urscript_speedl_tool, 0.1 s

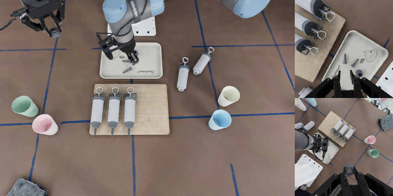R -296 496 468, 0 100 -1, -79 0 -62, 32. L -44 729 523, 14 99 8, -50 0 87, 36. Camera 809, 3 91 41, 100 -4 0

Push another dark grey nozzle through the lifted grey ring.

speedl(in_tool([0.002, -0.003, 0.000, 0.00, 0.00, 0.00]), a=5) # right
rq_move(255) # right
speedl(in_tool([0.000, 0.000, 0.000, 0.00, 0.00, 0.00]), a=5) # left
rq_move(152) # left
